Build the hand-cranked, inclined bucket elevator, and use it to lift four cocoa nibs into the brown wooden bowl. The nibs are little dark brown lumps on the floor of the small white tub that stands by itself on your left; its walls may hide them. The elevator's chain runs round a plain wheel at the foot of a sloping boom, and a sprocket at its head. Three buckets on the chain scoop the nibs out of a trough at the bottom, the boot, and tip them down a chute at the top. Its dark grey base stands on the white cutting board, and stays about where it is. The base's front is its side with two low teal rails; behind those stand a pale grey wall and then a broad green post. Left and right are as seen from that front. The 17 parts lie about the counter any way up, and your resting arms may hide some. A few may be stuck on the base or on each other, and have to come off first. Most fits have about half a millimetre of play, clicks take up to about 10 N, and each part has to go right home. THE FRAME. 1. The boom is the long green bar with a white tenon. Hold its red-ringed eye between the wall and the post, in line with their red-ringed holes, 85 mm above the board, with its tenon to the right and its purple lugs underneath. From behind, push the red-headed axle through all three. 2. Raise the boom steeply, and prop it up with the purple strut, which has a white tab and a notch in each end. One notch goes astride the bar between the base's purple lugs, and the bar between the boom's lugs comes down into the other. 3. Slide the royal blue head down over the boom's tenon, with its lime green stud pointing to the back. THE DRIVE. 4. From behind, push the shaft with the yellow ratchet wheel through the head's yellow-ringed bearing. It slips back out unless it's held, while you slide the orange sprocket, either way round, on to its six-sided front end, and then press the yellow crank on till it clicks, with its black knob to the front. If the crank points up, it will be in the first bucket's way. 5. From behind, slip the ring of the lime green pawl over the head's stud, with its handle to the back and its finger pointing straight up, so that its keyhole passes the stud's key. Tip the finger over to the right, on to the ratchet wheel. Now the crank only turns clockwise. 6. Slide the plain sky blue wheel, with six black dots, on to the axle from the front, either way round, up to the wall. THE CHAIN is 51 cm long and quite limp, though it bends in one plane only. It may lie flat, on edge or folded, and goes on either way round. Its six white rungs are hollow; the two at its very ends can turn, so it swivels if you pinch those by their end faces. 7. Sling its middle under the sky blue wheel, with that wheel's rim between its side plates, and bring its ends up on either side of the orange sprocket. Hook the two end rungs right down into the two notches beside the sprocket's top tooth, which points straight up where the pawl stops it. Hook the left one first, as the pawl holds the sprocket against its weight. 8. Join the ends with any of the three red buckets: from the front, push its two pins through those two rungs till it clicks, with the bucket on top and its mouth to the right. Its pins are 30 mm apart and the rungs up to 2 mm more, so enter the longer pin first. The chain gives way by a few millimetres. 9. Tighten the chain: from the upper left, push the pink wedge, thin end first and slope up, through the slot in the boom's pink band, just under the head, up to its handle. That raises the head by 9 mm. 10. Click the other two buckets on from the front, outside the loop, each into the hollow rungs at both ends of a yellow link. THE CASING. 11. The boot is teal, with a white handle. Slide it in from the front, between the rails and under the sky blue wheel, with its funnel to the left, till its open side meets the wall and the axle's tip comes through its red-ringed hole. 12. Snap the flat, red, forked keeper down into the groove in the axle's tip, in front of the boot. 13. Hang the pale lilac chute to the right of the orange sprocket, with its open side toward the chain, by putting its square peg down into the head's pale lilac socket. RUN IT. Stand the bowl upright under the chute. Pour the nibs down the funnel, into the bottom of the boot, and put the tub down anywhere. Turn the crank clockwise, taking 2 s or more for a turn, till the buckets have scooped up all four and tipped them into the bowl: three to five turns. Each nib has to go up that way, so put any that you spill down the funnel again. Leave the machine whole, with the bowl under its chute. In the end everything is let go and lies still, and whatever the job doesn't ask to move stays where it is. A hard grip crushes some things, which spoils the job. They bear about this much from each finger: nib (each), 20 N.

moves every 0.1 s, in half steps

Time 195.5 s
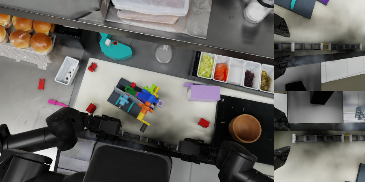C576 R553767248467594508524500597040e620653196 L483767266548587488475500403043e379685240

R500500500500500500505 L507516496
R498506500 L507514496
R496512501 L507516496
R494514501 L507516496
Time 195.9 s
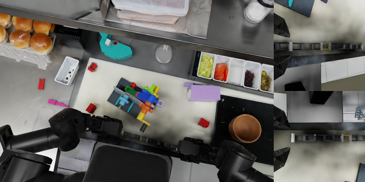C576 R552768248467594508524500597043e619654196 L484770265548587488475500403043e381687240

R496514499 L507514496
R496512499 L508512498
R498510498 L506510499
R498510498 L504506499
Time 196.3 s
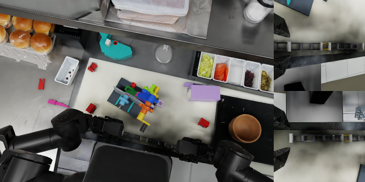C576 R551770248467594508524500597043e619656197 L485771265548587488475500403043e382689240

R498510500 L502504500
R496512499 L502504498
R496512499 L502504498
R498510498502502500500 L502504498
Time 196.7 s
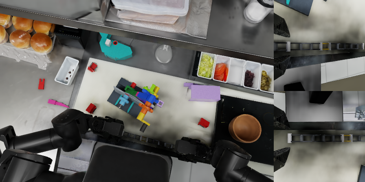C576 R550772248467594509524500597043e618657197 L485772265548587488475500403043e382689240

R498510500 L500504500
R497510497 L500504500
R495510497
R498510498 L502502500500500500467
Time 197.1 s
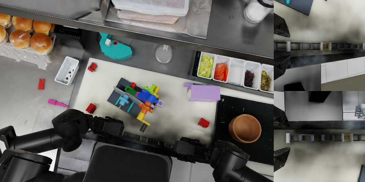C576 R550773248467594509525499597043e618658198 L485772265548587488475500403040e382689239

R498510498 L502502500500500500467
R500506498500500500466 L500500500500500500474
R502504498500500500466 L500500500500500500488
R502502500500500500473 L500500500500500500488
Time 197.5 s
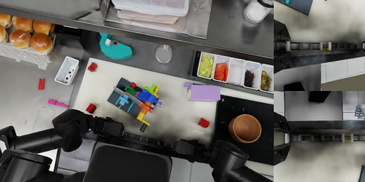C576 R549774248467594509525499597023e618659198 L485772265548587488475500403024e383689239

R502502500500500500487 L500500500500500500488
R502502500500500498487
R502502500500500498487
hold
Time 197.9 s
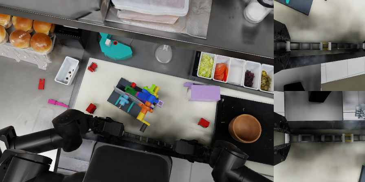C576 R549774248467594509525499597023e618659198 L485772265548587488475500403024e383689239

hold
hold
hold
R500490500501500504490 L496488501499500496490
R498480500502500510490 L490478502499500494490
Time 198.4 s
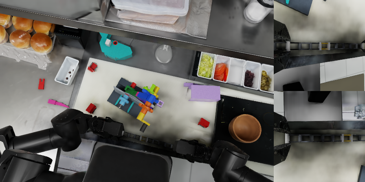C576 R549773248465593510525499597023e618658197 L485771265549586487475500403024e381688239

R498472500503500512490 L487472505499500494490
R502474500502500510490 L487472505499500494490
R502474500502500510490 L487472505499500494490
R500472500502500510490 L486474503499498494490
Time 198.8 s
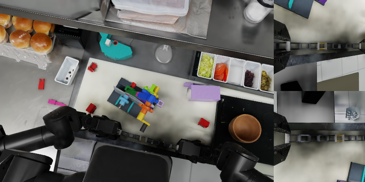C576 R548768249457590511525499597023e619653195 L483765265553583486475500403024e377683239

R502480500501500506490 L490480502
R500480500502500508490 L487482505499500496490
R496474501502500510490 L483480506499500494490
R498474502502500510490 L479478507499500496490
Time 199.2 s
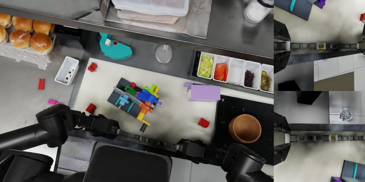C576 R547763249452587513524500597023e620648193 L480761266556581485475499403024e373678239

R496472501503500512490 L477480505499500496490
R497472503503500512490 L481476506501500494490
R498472500502502510490 L479478507499500496490
R500482500501502506490 L484486503
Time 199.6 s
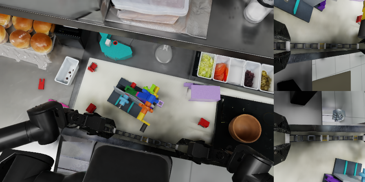C576 R546758249445582514525500597023e620644191 L477757267559579485475500403024e369670240

R498482500502500508490 L483486506499500496490
R494476501502500510490 L480482504
R496474501502500510490 L473484506499500496490
R494472501503500512490 L477482505
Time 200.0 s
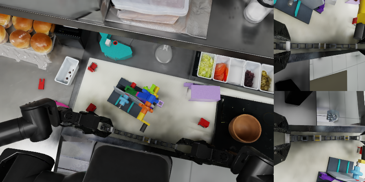C576 R544753250439578516525500597023e621642190 L474753268562577484475500403024e366662242

R496474501503500512490 L473484506500500498490
R496474501502500510490 L475482506499500496490
R498482498501500506490 L479490505
R494480501502500508490 L477492505500500498490
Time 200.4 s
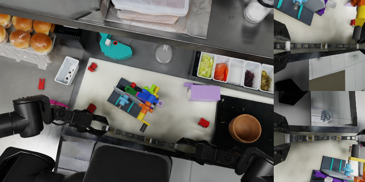C576 R543748250434573517525499597023e621639189 L470749269565574484476500403024e365650248

R490474502503500512490 L479486505
R492472500503502512490 L469490509500502498490
R494472499503502512490 L473486506
R492472500503500512490 L471488506498500498490
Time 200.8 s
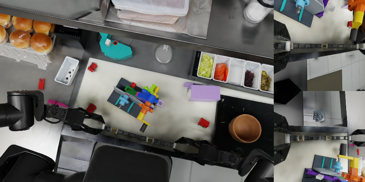C576 R541742251428567519525499597023e620638188 L466745270567572483475500403024e367637257

R492474500503500512490 L473486506497500497490
R494482499502500508490 L479494505
R494482499500500508490 L480494504500500498490
R490476502502500510490 L483488506
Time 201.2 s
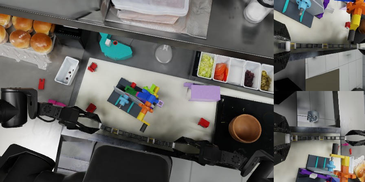C576 R539738251424562520525499597023e620637188 L462743271569570482475500403024e368631259

R490474502503502512490 L478488511500502498490
R488472503503502512490 L478488511499502496490
R488472503503502512490 L477490509
R488472503503502514490 L477488509500500498490
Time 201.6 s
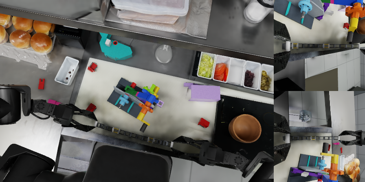C576 R537732252419554522526499597024e620636187 L458740273571568481474500403024e369627260

R494484501502502508490 L485492505
R494484501502502508490 L485496507500502498490
R488476503503502512490 L484492510499502496490
R486474503503502512490 L480490511
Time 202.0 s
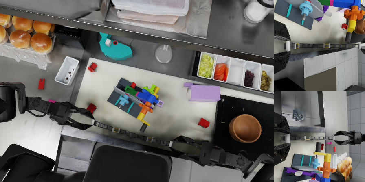C576 R535728252416548524527499596024e620637187 L455738274572567480473500404024e369626260

R486474503503502512490 L480490511497500497490
R485472505503502514490 L480490511
R485472505503502514490 L480492511500502498490
R490482502502500508490 L487494507
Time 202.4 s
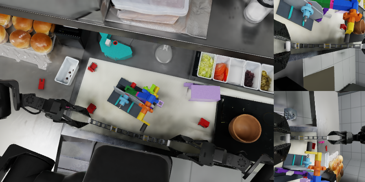C576 R532723253412541526528499596023e620637187 L452736276573565479472500404024e369625260

R490484502502502508490 L491496514500504498490
R487478505502506510490 L491494523499506496490
R485476505503508512490 L490492529499506496490
R485474505503506512490 L490492529499506496490
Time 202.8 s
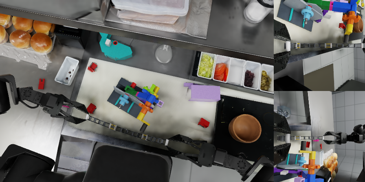C576 R530719254411535530532500595023e620638187 L450735280573563475468499405024e368628259

R485476507505506511490 L492492528499506496490
R487480507504506509490 L493494524
R491488504501506506490 L499498525500504498490
R493492506500508502490 L504500528500506498490
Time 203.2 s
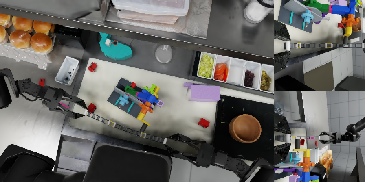C576 R528717255411530534536500593023e620638187 L449734285573562471464499407024e367635256

R493492506500508502490 L509500531501508496490
R495496505500508502490 L507500533501508496490
R497496505500508502490 L509498533501504496490
R497494507500508502490 L514492536503502495490e510584471
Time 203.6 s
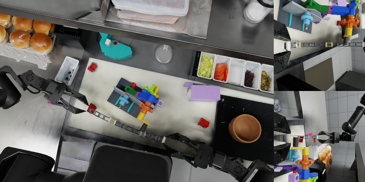C576 R527716256413529539541500591023e620638187 L449735289572561467459499409024e365654247

R497494505500506500490 L510492535503504497490
R497496503500506500490 L508496529502504498490
R496498501 L508498525502504498490
R496500501500504502490 L507498523
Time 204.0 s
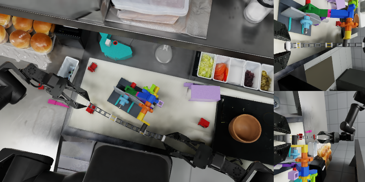C576 R527715257414528543544499590023e620638187 L450734294571560464456500410024e368664247

R496498501500504500490 L507498521502502500490
R496498499498504500490 L504498518500504500490
R496498499 L505498515
R498498498500504502490 L505500515500502498490
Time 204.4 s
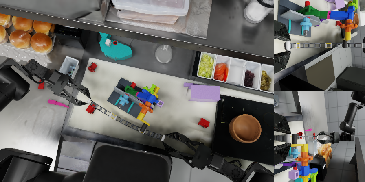C576 R527715258415529545547500588023e620638187 L451734296571560462453499412024e371668248

R498496500 L503500514
L503500514502502500490
R496498501500502500490 L503500512
R497498503 L505500511500502498490
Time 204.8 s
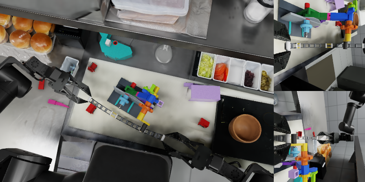C576 R526715258416528546548500588023e620638186 L452734299570560461452500412024e372671250

R496498501500504500490 L504500509
L505500511500502500490
R498498500 L503500512
R498500502500502500490 L503500512500502500490
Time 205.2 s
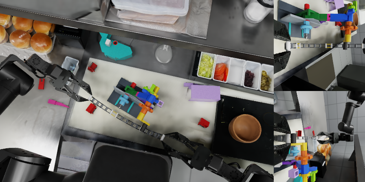C576 R526715258417528548550500587023e620638186 L452734300570560460450500413024e374673251

R498498502500504500490 L503500512
L502500510500502498490
L501502506
L501502504e499494506
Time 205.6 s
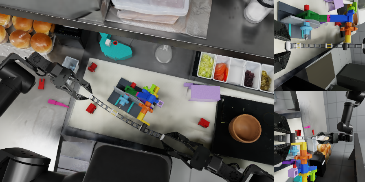C576 R526715259417528549551500586023e620637186 L452735302570559459449500414024e376675252

Le497492505
hold
hold
hold
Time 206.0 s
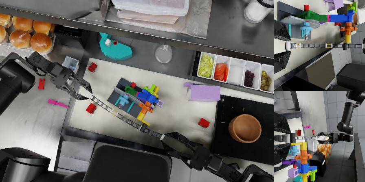C576 R526715258417528549551500586023e620637186 L452735302569559459449500414024e376675253

hold
R505502511 L507500511
R511502520 L513500522
R514500528 L518498527
R508498519 L512498518
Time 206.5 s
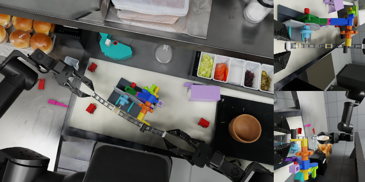C576 R528715262418528549551500586023e620638187 L454735305569559459449500414024e378677255

R508498519500500500490 L512498516
R511498520 L510500518e511498520
R511498522 L515498521e511498524
R509498521500500498490 L511498520
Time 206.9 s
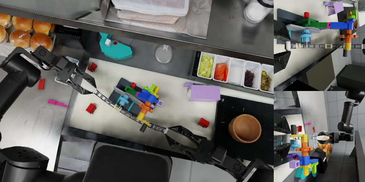C576 R530716265418529549551500586023e620638187 L456735308570559459449500414024e380677258

R508498519 L510498518
R508496517 L510498516
R508500517 L509498514
R505498515 L509498512
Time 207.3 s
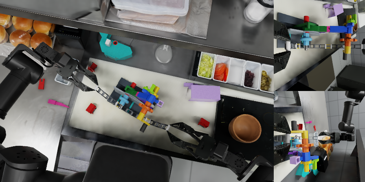C576 R532716268418530549552500586023e620639188 L458735311570559459449500414024e382678261

R505498513 L509500512500500498490e506494517
R507498513 L507500511e504490518
R504498509 L502500510
R502498510 L502498510
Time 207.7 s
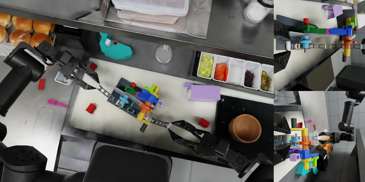C576 R533715270418530549552500586023e620639188 L459735313570558459449500414024e383678263

R502498510 L504500509
R505498511 L506500509
R504498509500500498490 L506500509
R502498510 L506500509
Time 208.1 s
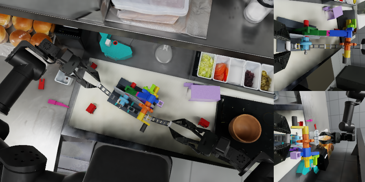C576 R534716271418531549552500586023e620639188 L460735315570558459449500414024e385678264

R503496512 L506498507e503490514
R505498511 L506498507e501488514
R505498511 L502500510
R505498511 L504500509
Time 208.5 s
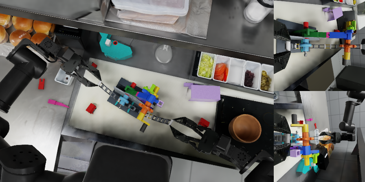C576 R534716273419531549552500586023e620640189 L461735316570558459450500414024e385677266

R504498509 L504500507
R501498506 L501500504
R499498504
R499498504
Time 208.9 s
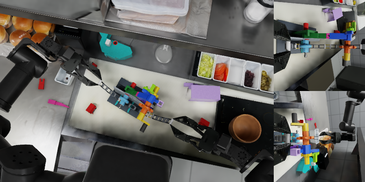C576 R535716273419531549552500586023e621640189 L462735317570558459450500414024e386678267

R499496504
R500496502
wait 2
R500496502 L511494493500502498490
R498492502500500498490 L520488489
R498490502 L525484484497502497490
R498492500 L523484485
